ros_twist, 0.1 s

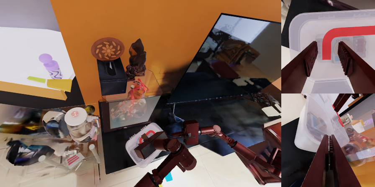R 496 132 143, 6 97 -23, 60 15 78, 1. L 463 362 170, 31 15 -94, 44 -90 0, 32. Camera 287 535 865, 60 -25 -76, -18 -97 18

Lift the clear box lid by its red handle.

right_twist: {linear: {x: 0.000, y: 0.000, z: 0.000}, angular: {x: 0.00, y: 0.00, z: 0.00}}
right_gripper: {position: 0.001}
left_twist: {linear: {x: 0.003, y: 0.005, z: -0.013}, angular: {x: 0.00, y: 0.00, z: 0.00}}
left_gripper: {position: 0.032}
